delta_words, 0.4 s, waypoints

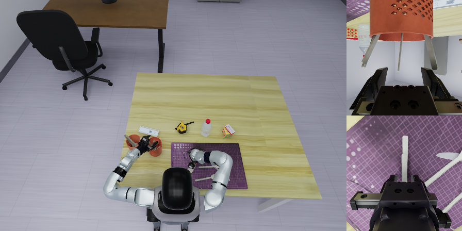R 165 1161 470, 15 97 19, 80 -1 -60, 26. L -106 1024 542, 57 31 76, -80 0 59, 55. Camera 1184, 1 82 57, 100 -1 0

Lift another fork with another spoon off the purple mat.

R right 1 down 8 away 3 tipnear 10 tipleft 8 open 1 L right 0 open 1
